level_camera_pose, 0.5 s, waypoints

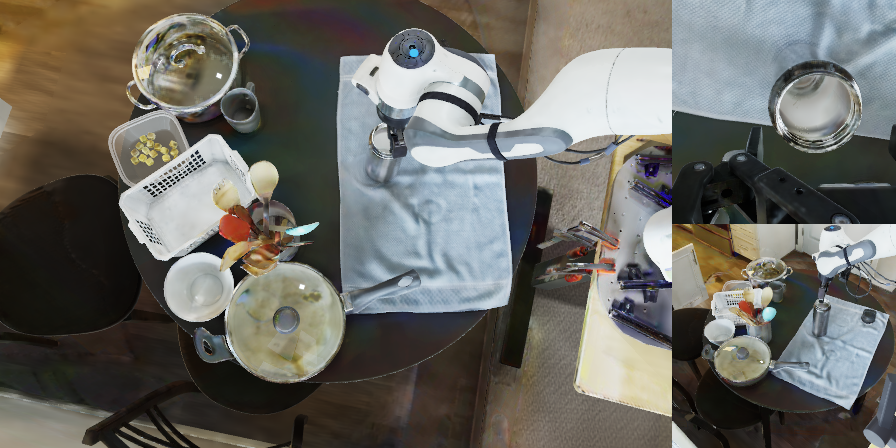R 116 1131 430, 1 100 0, 17 0 -98, 89. Camera 1383, 0 98 20, 100 0 0
R529783358501600500517500402089

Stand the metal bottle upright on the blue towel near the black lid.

R529795357500600500518500402088
